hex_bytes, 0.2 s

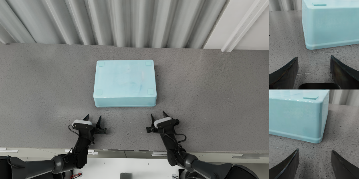R 118 770 257, -25 35 90, 96 -1 27, 54. L -190 770 244, 15 36 92, 99 -1 -16, 54. Camera 805, 1 89 46, 100 -1 0

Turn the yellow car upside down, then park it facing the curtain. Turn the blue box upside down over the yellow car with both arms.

8017F8800800800800722805811800800800800745
